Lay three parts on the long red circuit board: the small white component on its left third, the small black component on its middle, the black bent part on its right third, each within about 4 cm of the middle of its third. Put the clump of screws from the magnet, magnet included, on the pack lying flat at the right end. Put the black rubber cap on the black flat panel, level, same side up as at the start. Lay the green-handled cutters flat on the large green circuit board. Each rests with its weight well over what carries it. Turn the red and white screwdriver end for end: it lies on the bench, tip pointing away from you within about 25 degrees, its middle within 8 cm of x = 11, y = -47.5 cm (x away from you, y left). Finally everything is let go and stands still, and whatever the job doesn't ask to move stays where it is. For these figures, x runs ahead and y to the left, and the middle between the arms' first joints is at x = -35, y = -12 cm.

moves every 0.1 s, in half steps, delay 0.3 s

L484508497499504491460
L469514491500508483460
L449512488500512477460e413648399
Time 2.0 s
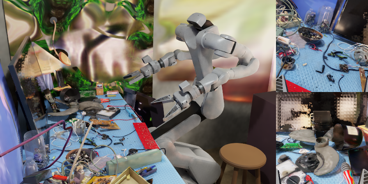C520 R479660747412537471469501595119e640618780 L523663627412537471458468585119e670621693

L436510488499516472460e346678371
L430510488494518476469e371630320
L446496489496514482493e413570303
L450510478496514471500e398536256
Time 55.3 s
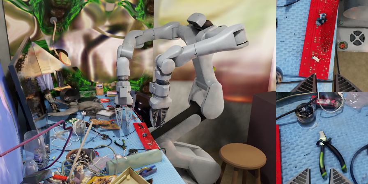C520 R480687622502591458400499494028e498598733 L524673604494598517593499536027e603549593

R506540483501496498500
R508524490
R508516490
R505520491
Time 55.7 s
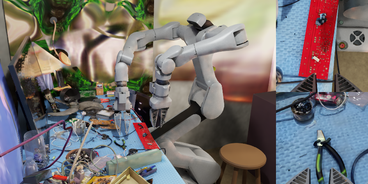C520 R479694619503591459400499490028e502600729 L524673604494598517593499536027e603549593

R505522493
R506520494
R506516496
R506514496
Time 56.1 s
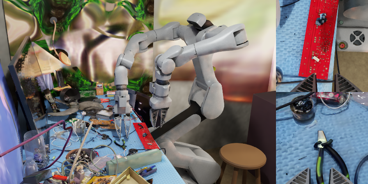C520 R479697617504591459401499489028e504602726 L524673604494598517593499536027e603549593

R504514495
R504516495
R503514497
R504510499
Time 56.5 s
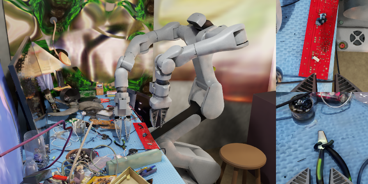C520 R480700616504591459401499489028e506604724 L524673604494598517593499536027e603549593

R504506499
R504504501
R502504501
R502504501
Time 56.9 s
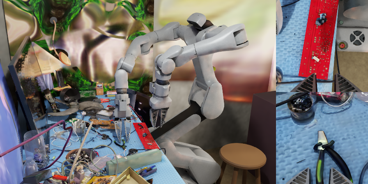C520 R480701615504591459401499489028e508605723 L524673604494598517593499536027e603549593

R502504501
hold
hold
hold
hold
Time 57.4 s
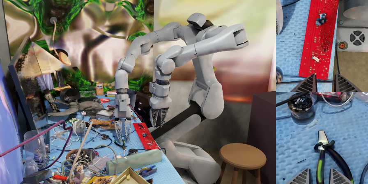C520 R480702615504591459401499489028e508605723 L524673604494598517593499536027e603549593

R500500500500500500471
R500500500500500500471
R500500500500500500488
R500500500500500500488
R500500500500500500488
R506474506
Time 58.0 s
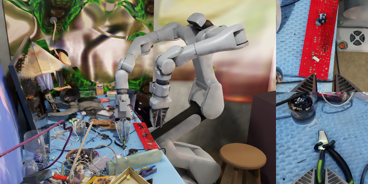C520 R480702615504591459401500489012e507604723 L524673604494598517593499536027e603549593

R512448513
R515416518
R513402524
R504436514
R494476504
R498492499e499506504
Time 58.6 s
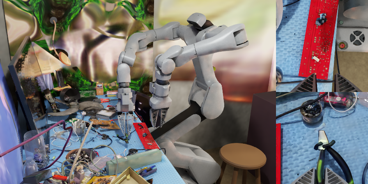C520 R484691618505591459401500489012e502600727 L524673604494598517593499536027e603549593

R501492498
R504498501
R503496499
R503496499
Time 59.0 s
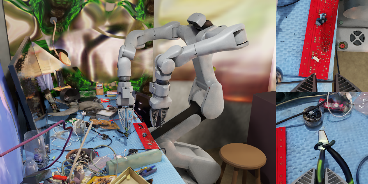C520 R484686620504591459401499489012e500597730 L524673604494598517593499536027e603549593

hold
hold
hold
hold
hold
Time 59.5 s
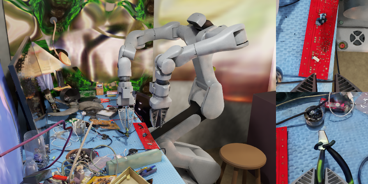C520 R484686620504591459401500489012e500598730 L524673604494598517593499536027e603549593

hold
R488498517499506502490
R479494535500512500490
R474496555501516498490
R467496563500518500490
R465498568500518500490
R465498568501518498490
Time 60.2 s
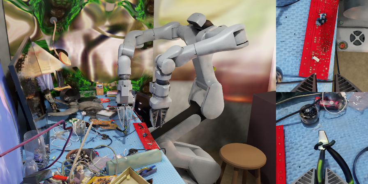C520 R482684624501591458400499495012e498598734 L524673604494598517593499536027e603549593

R465498568501518498490e479494558
R465496568503518499490e480488561
R454488562501518503490
R459488562499518502490
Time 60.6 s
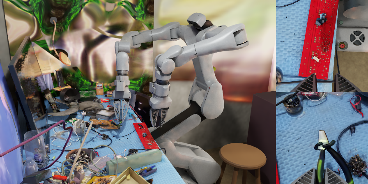C520 R475682636497591458400500507012e493601746 L524673604494598517593499536027e603549593

R464492566500520500490
R465494568501520498490e489484560
R466494566501518498490e491478561
R454484562499518502490
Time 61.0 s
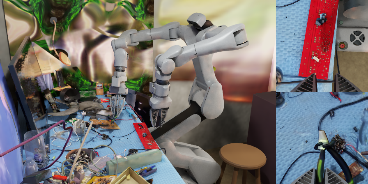C520 R467680649490591459402499520012e490600757 L524673604494598517593499536027e603549593

R458488564499520502490
R463490563500520500490
R465490562500520500490
R465492562500520500490e504484554
